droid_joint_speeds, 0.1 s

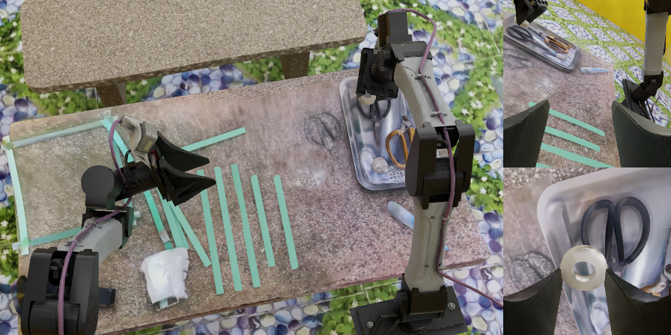R joints -8 129 111 -49 -3 13, 498 -359 77, 40 0 -92, -31 -94 -14, 41. L joints -16 102 47 72 67 -43, 325 46 223, 11 -99 11, -89 -5 45, 62. Camera -106 49 1212, 39 -8 -92, -21 -98 0

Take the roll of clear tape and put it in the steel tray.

[0.02, 0.20, -0.11, 0.36, -0.02, 0.02, 1.00, 0.00, -0.01, -0.01, 0.01, 0.00, 0.00, 0.29]
